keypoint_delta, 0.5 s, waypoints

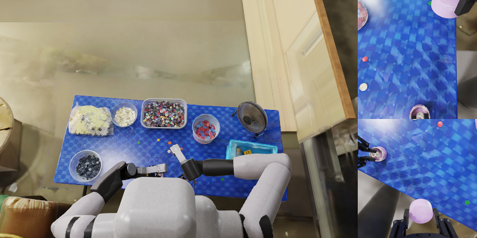R 55 1235 151, 0 100 1, 89 0 45, 42. L -99 1362 175, 50 87 6, 11 0 -99, 13. Camera 1419, 1 94 34, 100 -1 0

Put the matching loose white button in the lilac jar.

R500500500537500519463500481 L502504501504500460496499539
